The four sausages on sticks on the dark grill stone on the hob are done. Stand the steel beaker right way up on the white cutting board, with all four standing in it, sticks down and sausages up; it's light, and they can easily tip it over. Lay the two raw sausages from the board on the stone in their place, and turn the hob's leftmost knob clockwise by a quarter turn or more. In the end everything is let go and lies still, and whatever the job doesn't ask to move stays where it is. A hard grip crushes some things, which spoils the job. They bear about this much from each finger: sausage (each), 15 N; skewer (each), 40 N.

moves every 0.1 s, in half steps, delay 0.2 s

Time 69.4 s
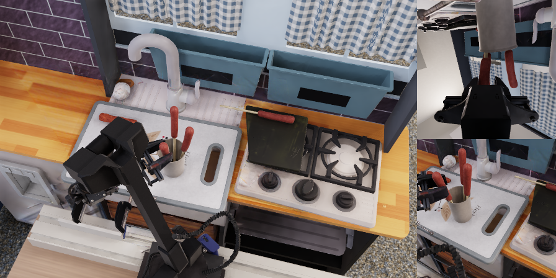C557 R485686367586501551551507414029

R468494482
R452464479498500512500
R449438476499504523500
R471412491504508535500
R501402504500508540500
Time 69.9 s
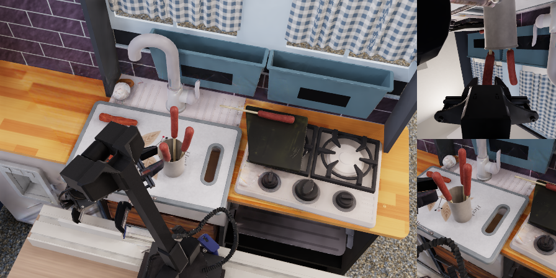C557 R481684363587506549549505413029

R534424519501512538526
R556450530503514532526
R567462535501514530514
R568476536500512527500
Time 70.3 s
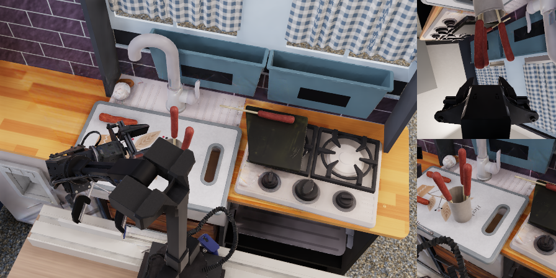C557 R482670363585527545543513411047

R570486538501512525500
R572492539501512525500
R552490527503512518500
R553500525502512515500
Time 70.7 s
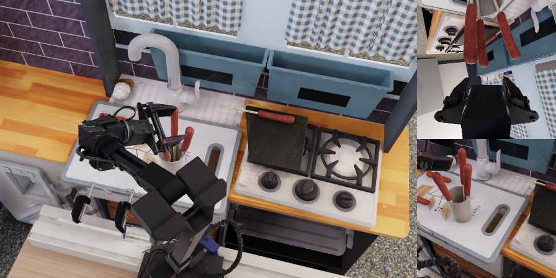C557 R495669371580545540536517408055

R559512533500508521500
R569514534499514523500
R554506521500514515500
R552512522500512515500
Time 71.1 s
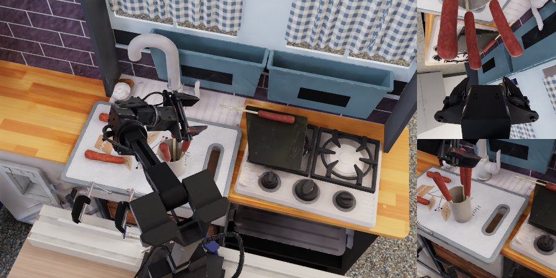C557 R505671377575556537530521407055

R556524530499508523500
R566528531497512522500
R552518520498512514500
R550522520500512515500
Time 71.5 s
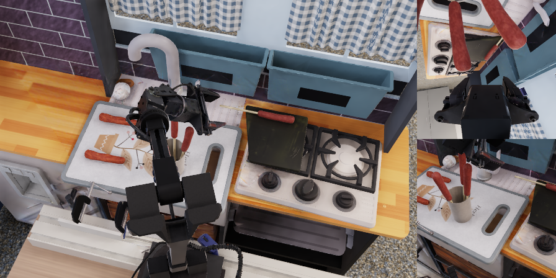C557 R513675381568565534524523406055

R554530527498510520500
R563534528497512524500
R565536526496512526500
R565540526495514530500
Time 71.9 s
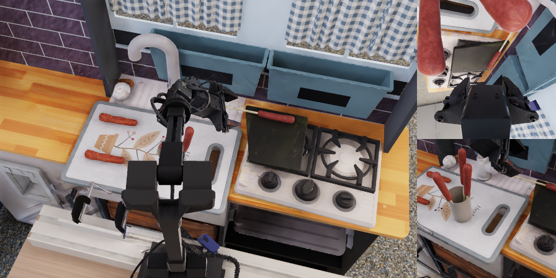C557 R521682386559575528516523404055

R551526518498512520500
R547522517497512522500
R546528520496512532500
R552532520496514534500
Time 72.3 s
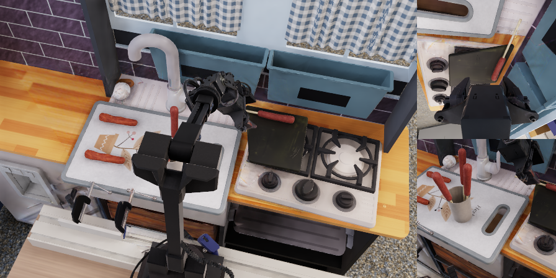C557 R531692391543588521505521402055

R550530513494516534500
R545524510493516536500
R539522508491514535500
R536520507492512533500
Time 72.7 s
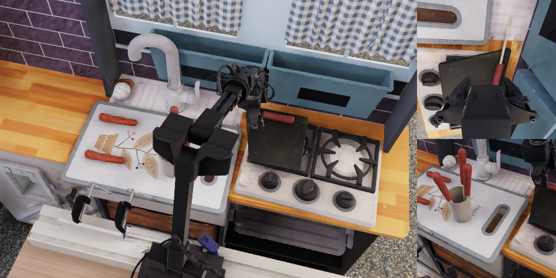C557 R537698395523596518494520402055

R532518506494512534500
R530516503495510524500
R529510503496506511500
R519504500
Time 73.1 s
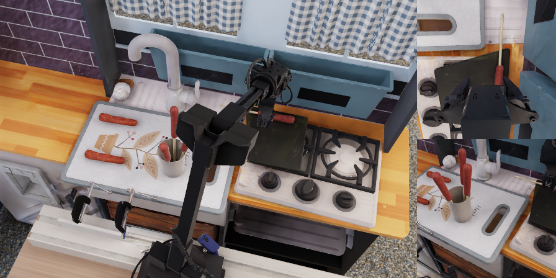C557 R542704397497599512481511402055

R516502501
R518502501
R515502500
R515500500
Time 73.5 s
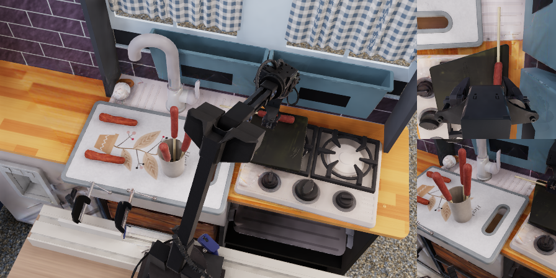C557 R544706398493599511479509403055

R516500501
R516502501
R517502499
R513498498
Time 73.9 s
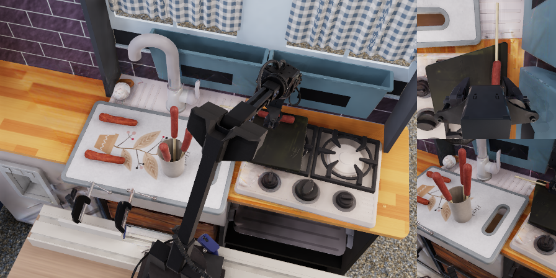C557 R545708399493599511479509403055

R511496497
R511494499
R511494499
R509494497
R507496498
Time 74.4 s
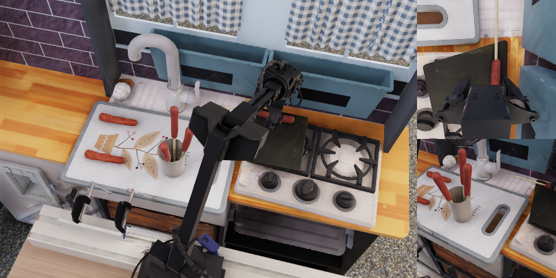C557 R546708399493599511479509403055

R503498499
hold
hold
hold
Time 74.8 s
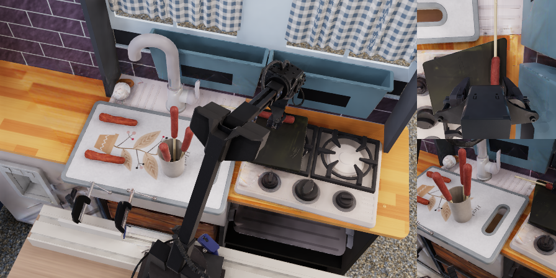C557 R547708399493599511479509403055

R499510504
R498520508503498499500
R496528511
R494532513
R495526511
R495520509
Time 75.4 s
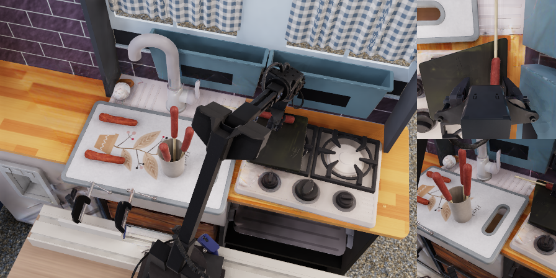C557 R547711399493599511479509403055

R498512506501498498495
R498506506503498499495
R496504505503498499490
R497504503501500498490
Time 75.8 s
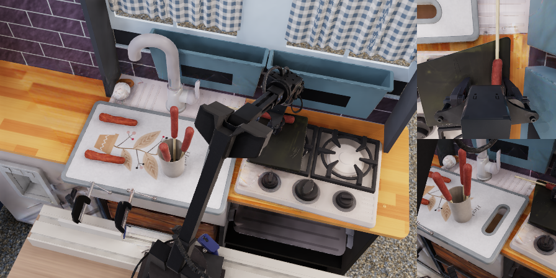C557 R547714400492599510479508402052

R497506503501500498490
R497506503500500500490
R497506501500500500490
R497506501501500498490
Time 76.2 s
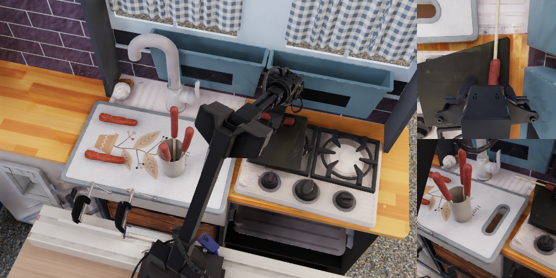C557 R547714400492599510480509402038

R495504503501500498490
R496506501500500500490
R497506501500498500491
R497504501500500500495
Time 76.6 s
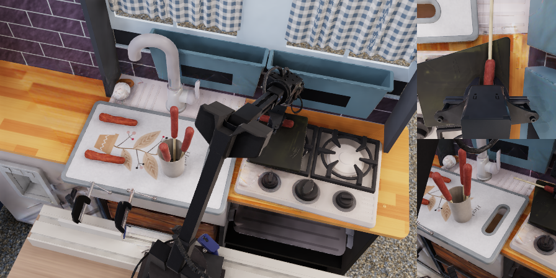C557 R547715400492599510480509402023

R496504501
R496506501
R496506501
hold
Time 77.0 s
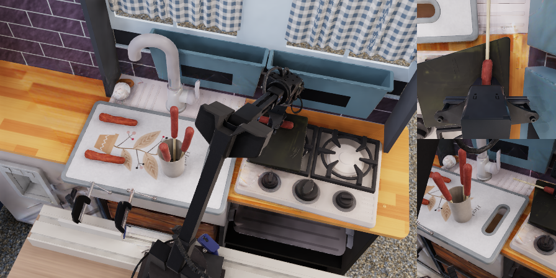C557 R548715400493599510480509403016

R497502501
R498504499
R499504502500500500495
R496504499498500499495
R498502499500500500493
R498502499500498500495
R496502499
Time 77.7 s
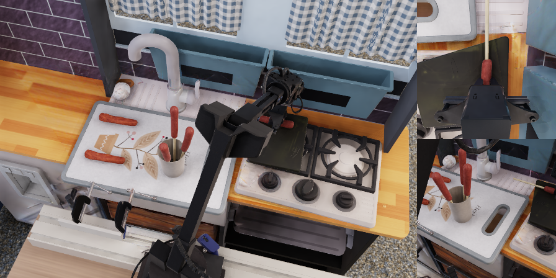C557 R548715400493599511479510403012

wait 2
R499486496498500499495
R500470492498500499505
R495452490501496490500
R491438487501494482500
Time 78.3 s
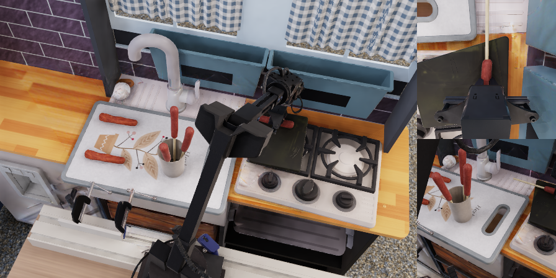C557 R548715400493599511479510403011

R488430492504490472500
R485434495504488466500
R480440496505486462500
R478442497507486463500
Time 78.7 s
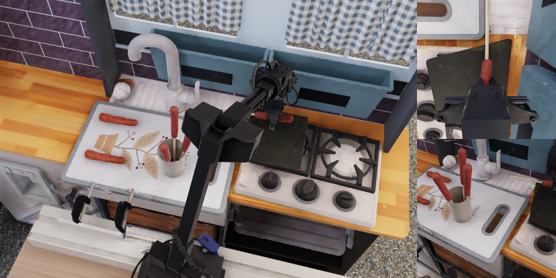C557 R546705398506599510486511402011

R476440497507486464500
R476440495507486464500
R475440494507486464500
R473442494507486464500
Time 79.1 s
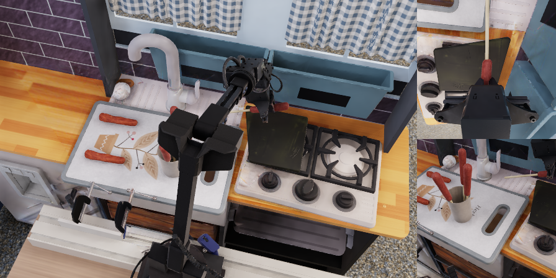C557 R542696397528595513497514401011

R471444493507486464500
R467446492507484464500
R464446489505486464500
R460448488505486464500
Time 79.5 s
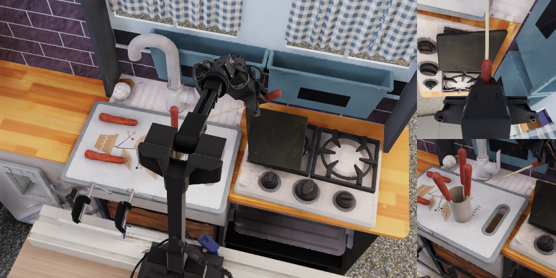C557 R536683396552583520512516402011

R459454485505486464500
R457456483505488464500
R455460482503488463500
R453460481503486463500
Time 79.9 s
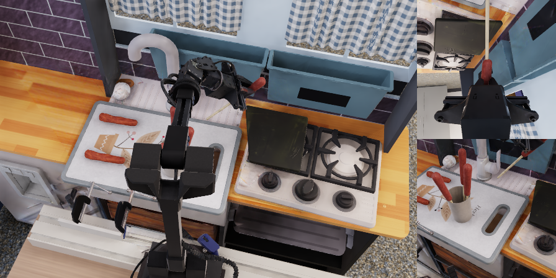C557 R528674394569566530527515405011

R451462481505486464500
R451462481507488464500
R451466481504488466500
R457470483504488468500
